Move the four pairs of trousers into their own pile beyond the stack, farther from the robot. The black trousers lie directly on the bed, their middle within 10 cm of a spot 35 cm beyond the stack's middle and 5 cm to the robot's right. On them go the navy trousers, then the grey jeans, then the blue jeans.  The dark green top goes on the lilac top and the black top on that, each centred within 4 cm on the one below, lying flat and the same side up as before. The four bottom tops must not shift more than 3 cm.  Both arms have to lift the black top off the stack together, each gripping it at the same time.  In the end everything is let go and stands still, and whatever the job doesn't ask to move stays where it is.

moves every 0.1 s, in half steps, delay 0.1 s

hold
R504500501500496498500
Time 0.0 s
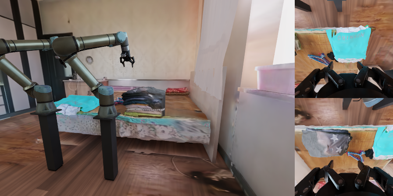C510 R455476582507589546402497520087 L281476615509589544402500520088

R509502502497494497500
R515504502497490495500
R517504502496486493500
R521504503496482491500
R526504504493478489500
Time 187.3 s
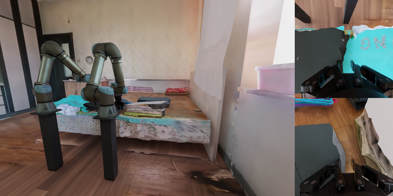C510 R426596604516597517584496446043 L324576632492600502403492522045

L500498500
hold
hold
R500500500500500500460 L500496500500500500460
R500500500500500500460 L500496498500500500460
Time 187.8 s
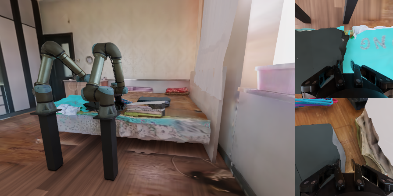C510 R426596604516597517584496446033 L324576632492600502403492522035

R500500500500500500460 L500494498500500500460
R502500500500500500475 L499494496500500500475
R502500500500500500490 L497494497500500500490
R502500500500500500490 L497494497500500500491
R502500500500500500490 L497498497500500500491
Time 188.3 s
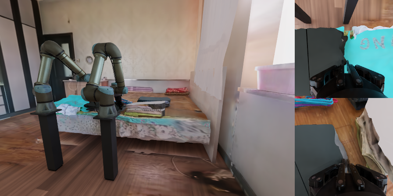C510 R426596604515597517584496446010 L325574632493600502403492522010

L495498497
L495500497
hold
hold
hold
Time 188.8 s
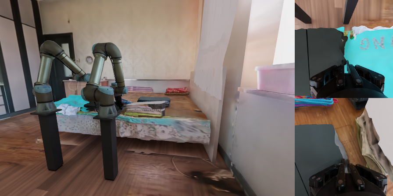C510 R426596604515597517584496446010 L325574631493600502403492522010

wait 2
R498458500 L500472498
R494416501 L503442497
R493384504 L508420498
R491386504 L512420497
R495428503 L508450498
R497468503 L504478499
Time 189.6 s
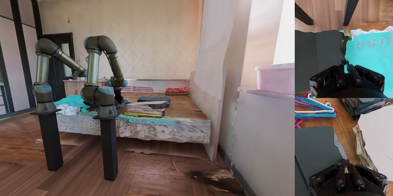C510 R424575604515597517584496446009 L326560631492600502403492522011

hold
hold
R529464493 L529468493
R558426485 L558438485
R561426487 L561438489
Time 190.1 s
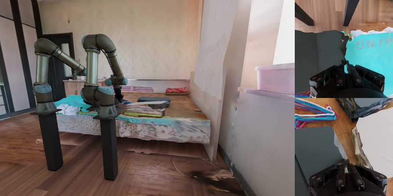C510 R429569603515597517584496446009 L330555630492600502403492522011

R539456490 L539466492500502498490
R523480494500502500490 L524482496
R523478494 L526482496
R524478496 L526482496
R526478496 L525482494
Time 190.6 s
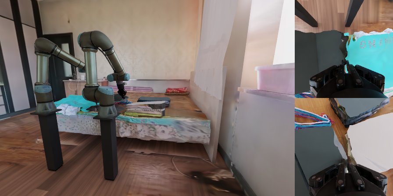C510 R437561601516597516584496445009 L338549628493600501403493523011

R526478496 L525482494
R525478494 L526482496
R516484496 L518488498
R517488496 L520490497
R521492495 L523494494
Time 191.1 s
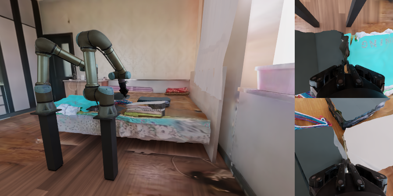C510 R441558600516597516584496445009 L342546627493600501403493523011

R529488493 L530492495
R529488493500500502490 L530494495
R529486493 L530492495500500498490
R529488493 L532492494
R530488495 L530492495
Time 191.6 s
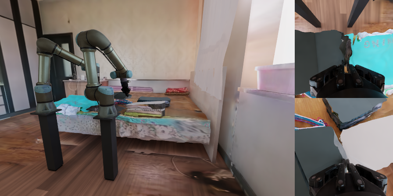C510 R448555598515598517584497445009 L349544626494600501403494523011

R530488495 L532492494
R519490495 L520496497
R519494495 L522498497
R523496494502502500490 L524502496
R531498492 L533500494
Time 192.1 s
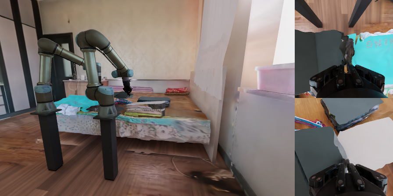C510 R454553597515597517584497445009 L355543625494600501403494523011

R531496492 L532502494500502498490
R531498492 L533500494
R531496492 L533502494
R531496492 L533500494
R531496492 L532502494
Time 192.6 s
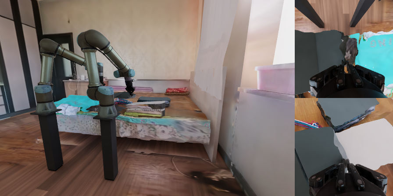C510 R461553595515597517583497444009 L362544624495600501403495524011

R521496495 L521500495
R521496495 L522502497
R523498494 L526502496
R531498492500502502490 L533502494
R531498492 L533502494
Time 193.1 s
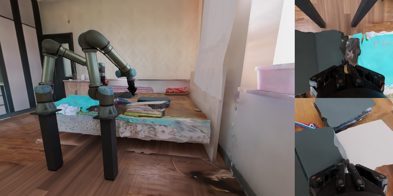C510 R467552593515597517583497444009 L368544622495600501403495524011

R531498492 L532502494
R531498492 L533502494
R531498492 L532502494500502498490
R531498492 L533502494
R521500495 L522502497
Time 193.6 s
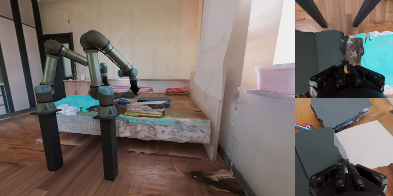C510 R474551591515597517583498444009 L376544621496600501403495525011

R521500495 L523502494
R524498496 L525502494
R532498494 L533502494
R531498492 L533504494
R531498492 L532504494
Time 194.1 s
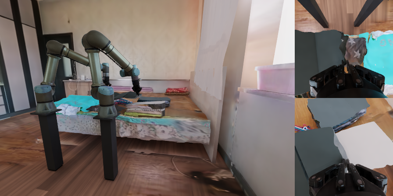C510 R480551590515597517583498444009 L381545620496600501403496525011

R531498492 L533502494
R531498492 L532502494
R533498492 L533502494
R521500495 L521502495
R521500495500502502490 L524502496
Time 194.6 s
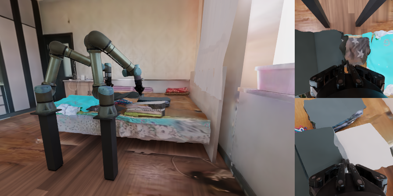C510 R487550588514597517583498444009 L388545618496600501403496525011

R523500494 L526502496
R531498492 L533504494500502498490
R531498492 L531504492
R531498492 L532504494
R531498492 L533502494
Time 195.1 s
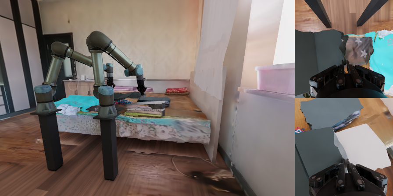C510 R494550586514597517582498443009 L395546617497600501403496526011

R531498492 L533502494
R531498492 L533502492
R521500495 L521502495
R521500495 L521502495
R523500494 L526502496
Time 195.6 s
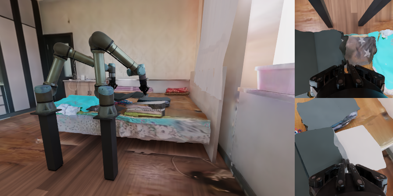C510 R499549585514597517582498443009 L400546616497600501403496526011

R531498492 L533502494
R531498492 L533504494
R531498492 L533504494
R531500492 L533504494500500498490
R531500492500502502490 L532502494
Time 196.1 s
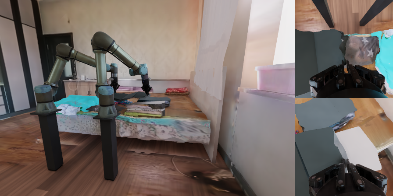C510 R507549583514597517582499443009 L409547614497600501403497526011

R533500492 L532502494
R521498495 L524502496
R521500495 L523502494
R523498494 L526502496
R531498492 L533504494498502500490
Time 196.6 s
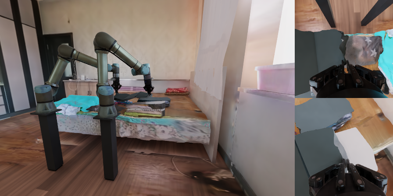C510 R512548581513598518581499442009 L414547613498600501403497526011

R531498492 L532504494
R531500492 L533504492
R531500492 L533502492
R531498492 L533504494
R531498492 L532504494
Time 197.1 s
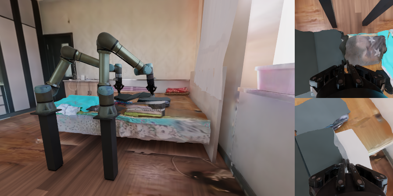C510 R520548579513598518581499442009 L422548612497600500404497527011

R521500495 L521504495
R521500495 L521502495
R523500494 L526502496500500498490
R531498492500502502490 L533502494
R531500492 L533504494
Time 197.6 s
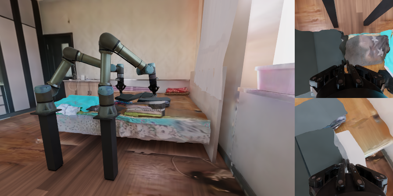C510 R526547578513598518581500442009 L428548610498600500404498527011

R531498492 L533504494
R531500492 L533504494
R531500492 L533504494
R533500492 L531504492
R521500495 L521504495
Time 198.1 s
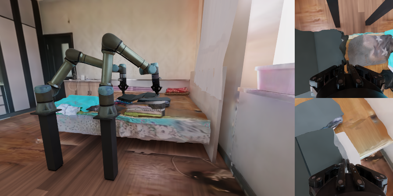C510 R533547576513598518581500441009 L435549609498600500404498527011

R519502495 L521506495500502500490
R521506495 L524508496
R531508492 L532512494
R530508495 L532512494
R530506495 L531514492
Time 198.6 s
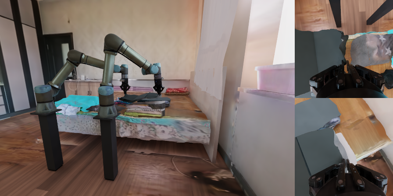C510 R538548575513598518581500441009 L440551608498600500404499528011

R529506493 L529512493
R531508492 L529512493500500498490
R529508493502502500490 L530512495
R519506495 L520508497
R512510497 L512514497
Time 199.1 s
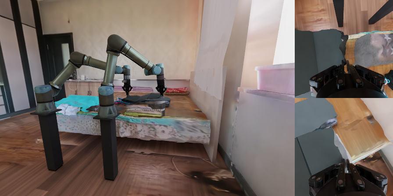C510 R544549573513597518580500441009 L447553607499600500404500528011

R510516500 L506518499
R510520500 L506524499
R510518498 L504524499
R508514498 L504520499
R507516496 L504520499
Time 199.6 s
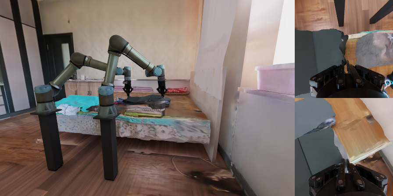C510 R546553573513597518580500440009 L448557607499600500404500528011

R506514499 L502518500
R504514499 L501516498
R502512500 L501514498
R504512499 L503514497
R502512500 L504514499
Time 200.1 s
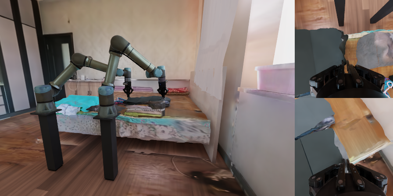C510 R548555572514597518580500440009 L448560607499600500404500528011

R502512500 L502512500
R502510500 L502510500
R502510500 L502508500
R500508500 L502510500
R500506500 L502508500
